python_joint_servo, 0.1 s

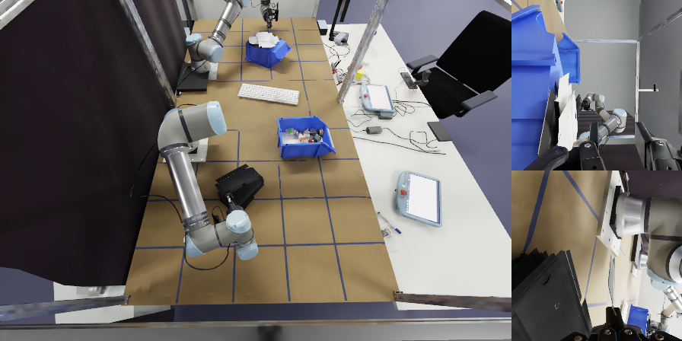R joints 21 -43 65 -43 -90 85, 286 -751 136, -33 88 -34, -20 29 94, 1. L joints -34 -150 -47 -169 49 92, 552 642 212, 15 -99 8, 4 8 100, 35. Camera 421 -1131 1018, 0 49 -87, 100 -1 -1
right.servo_j([0.363, -0.743, 1.141, -0.751, -1.563, 1.486])
right.gripper.move(0.001)
left.servo_j([-0.590, -2.618, -0.816, -2.956, 0.857, 1.602])
left.gripper.move(0.035)

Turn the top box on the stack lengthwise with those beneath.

right.servo_j([0.499, -0.651, 0.951, -0.687, -1.691, 1.454])
right.gripper.move(0.000)
left.gripper.move(0.036)
